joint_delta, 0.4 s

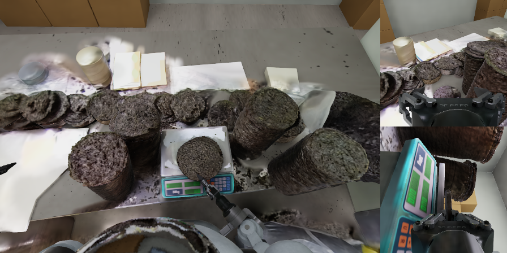R joints -104 63 14 102 -92 16 35, 305 -60 198, 73 68 2, -4 2 100, 11. L joints 135 -39 -114 -91 -39 24 77, 303 587 446, 71 -39 -58, -48 -87 0, 102. Camera 69 -27 1097, 47 1 -88, 1 -100 0

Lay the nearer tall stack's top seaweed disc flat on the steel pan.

R498500504502518511487520
